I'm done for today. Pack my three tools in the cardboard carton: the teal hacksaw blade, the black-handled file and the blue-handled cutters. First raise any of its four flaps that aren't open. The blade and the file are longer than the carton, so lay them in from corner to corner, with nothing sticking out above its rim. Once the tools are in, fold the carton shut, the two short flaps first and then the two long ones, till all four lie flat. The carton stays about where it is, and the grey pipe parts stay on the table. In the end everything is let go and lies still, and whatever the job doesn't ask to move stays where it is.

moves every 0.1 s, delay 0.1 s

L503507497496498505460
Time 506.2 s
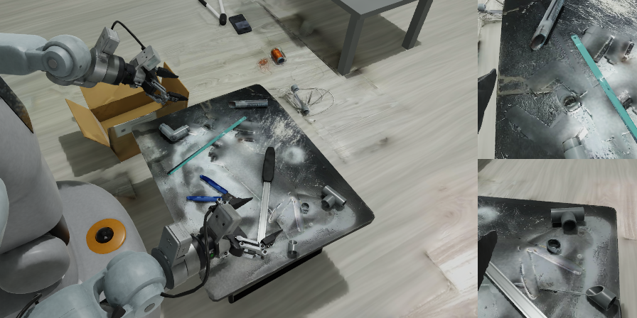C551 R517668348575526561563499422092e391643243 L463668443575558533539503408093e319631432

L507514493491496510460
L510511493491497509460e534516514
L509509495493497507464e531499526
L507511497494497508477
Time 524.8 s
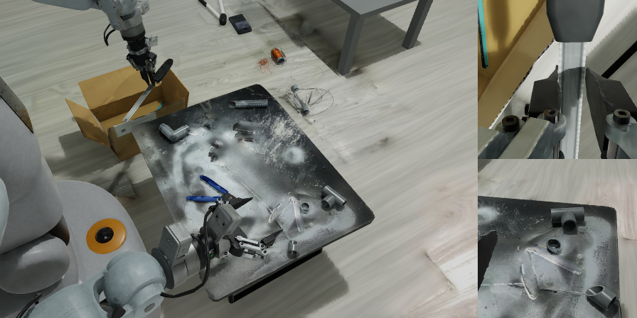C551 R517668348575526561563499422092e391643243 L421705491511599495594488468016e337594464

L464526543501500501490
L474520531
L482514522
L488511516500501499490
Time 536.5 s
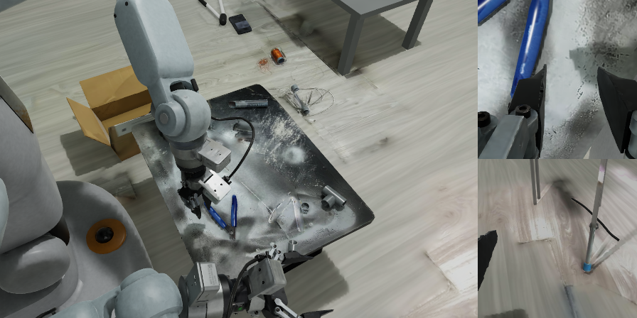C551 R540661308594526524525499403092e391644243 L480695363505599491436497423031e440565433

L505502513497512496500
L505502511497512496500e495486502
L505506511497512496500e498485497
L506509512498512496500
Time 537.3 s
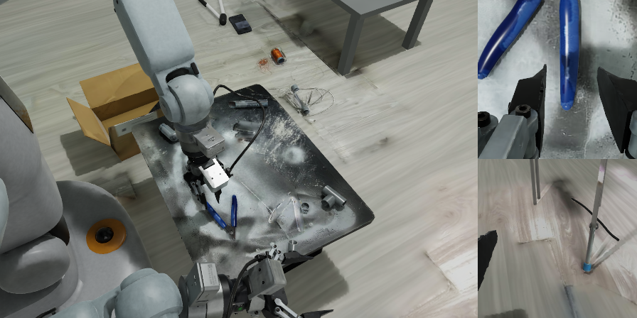C551 R540661308594526524525499403092e391644243 L484699369511598483419499441031e438562435

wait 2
L500511500
L501522499501501500500
L501523499
L502517497
L503509499
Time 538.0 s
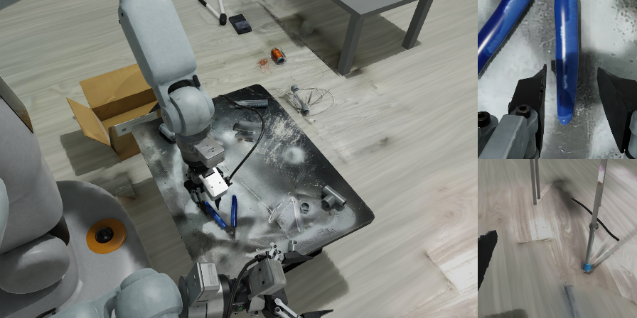C551 R540661308594526524525499403092e391644243 L484706368511598484419500442031e440565434

L501503500
hold
hold
hold
L501500500500501500468
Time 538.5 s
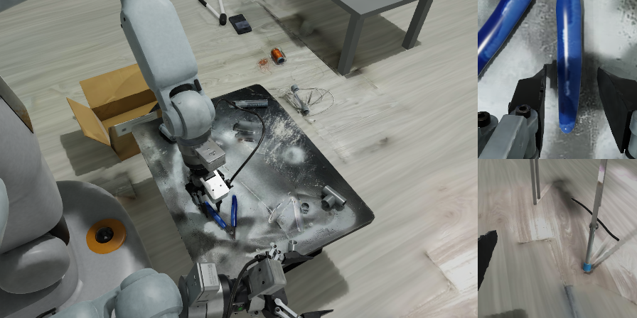C551 R540661308594526524525499403092e391644243 L484707368511598484419500442031e441567434

L501501500500501500468
L501500500500500500478
L500500500500500500486
L500500500500500500486
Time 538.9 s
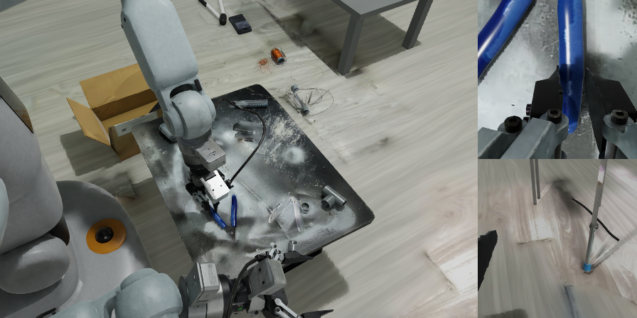C551 R540661308594526524525499403092e391644243 L484706369511598484419499442015e439564435

L500500500500500500486
L499485502500499500490
L498470504500498501490
L493466520500489502490
L486470535500480504490
L480481547501476505490
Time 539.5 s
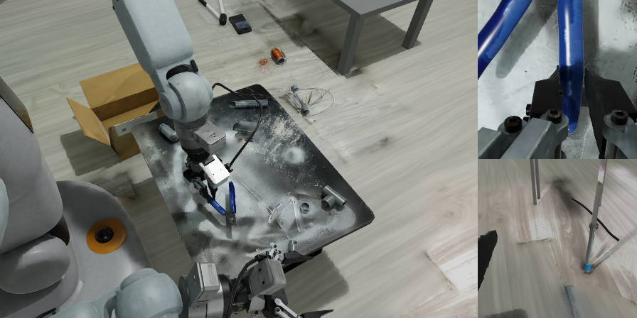C551 R540661308594526524525499403092e391644243 L481695377510599486430497429015e433558439

L480488548501475505490e472478520
L477494551501473505490e474477515
L479494554502473504490
L477497554502473504490
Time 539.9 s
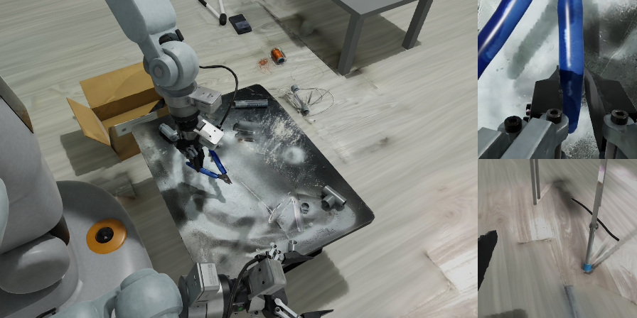C551 R540661308594526524525499403092e391644243 L472692398508599491463495407015e421551448

L478498552502472504490
L478499552502472504490e472488514
L480498553502472503490e471489512
L479499555502472502490
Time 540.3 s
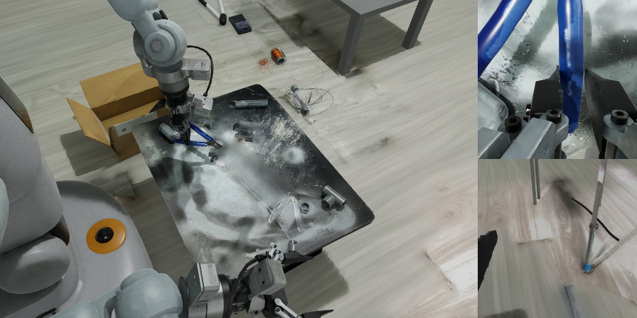C551 R540661308594526524525499403092e391644243 L462691420505600496504496400015e408547455

L479500554502472501490
L479502553503472501490
L480502554503471501490
L480505554503471501490e460518520
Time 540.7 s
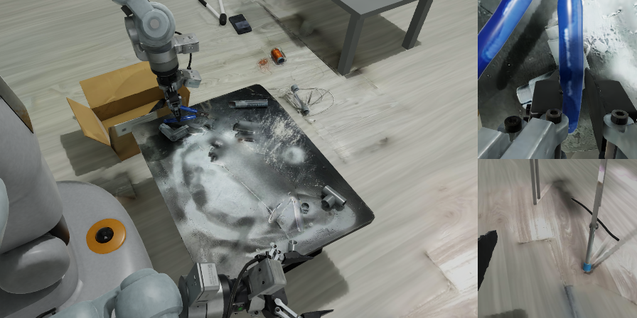C551 R540661308594526524525499403092e391644243 L452692444503600503549501413015e392549462

L481507555503472500490e456526522
L482512550502472499490
L483513550503473499490
L480519553504472499490e466533513
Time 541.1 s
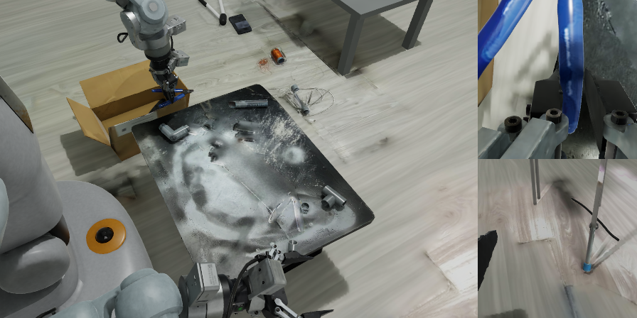C551 R540661308594526524525499403092e391644243 L444697465501600508580504440015e378559468

L479524555504471499490e463542513
L480526553503472498490
L483525552504473497490
L483524550504474497490e473541503
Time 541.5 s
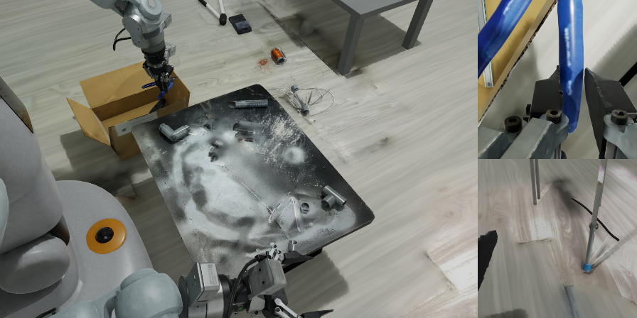C551 R540661308594526524525499403092e391644243 L436706484500599514596504471015e369571471

L483523545503476497490e476540501
L486520542503478497490
L486518540503480498490
L488515533503483498490
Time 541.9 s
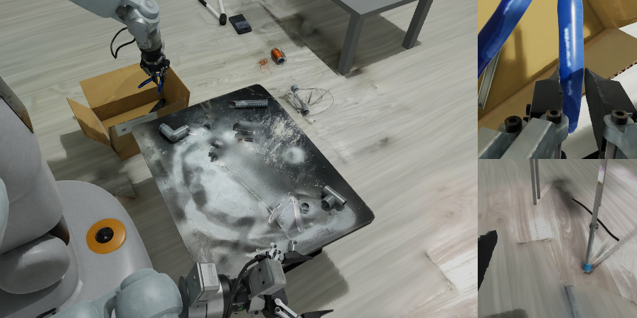C551 R540661308594526523524499403092e391644243 L429716502498598518600501506015e361585471

L489512529502486498490
L494507515501492498490
L498501507501497499490
hold
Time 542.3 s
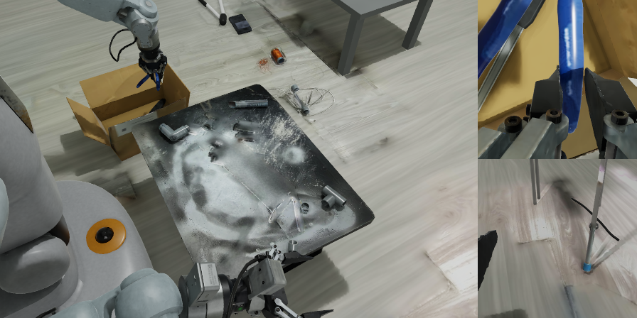C551 R540661308594526523524499403092e391644243 L426718508497598519599500516015e361591470

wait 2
L503515501
L503530502
L500545502
L499551505e515539492
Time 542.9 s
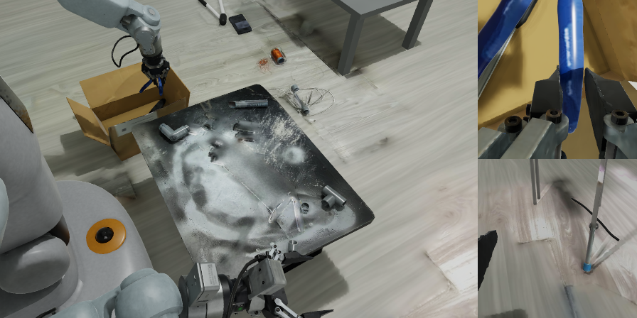C551 R540661308594526523524499403092e391644243 L428729508498598519599499515015e364596469

L498554504e514545489
L496555502
L496553503
L496552504
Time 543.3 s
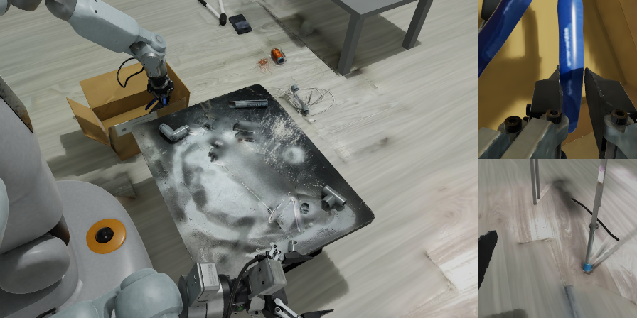C551 R540661308594526523524499403092e391644243 L428751507498598519599499515015e372612464

L495546505e514544478
L494540505e510543475
L495529503500497500490
L497519504
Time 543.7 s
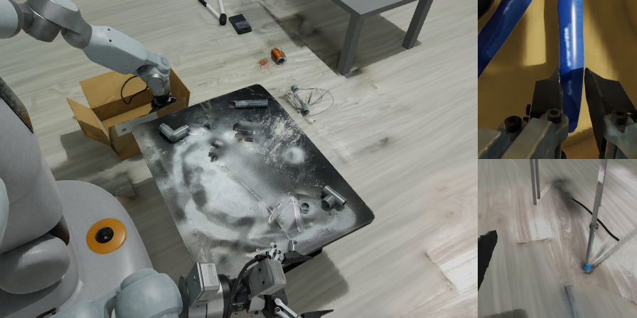C551 R540661308594526523524499403092e391644243 L428768507498598519599500515015e378626458

L498508505
L497503503e498507496
L499500502e496505497
L500501499
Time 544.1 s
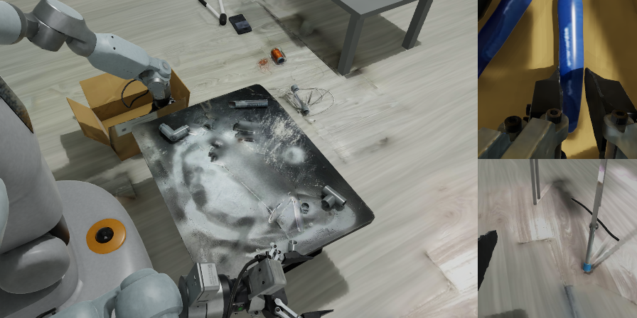C551 R540661308594526523524499403092e391644243 L427770509497598520599500516015e380630455

hold
hold
hold
hold
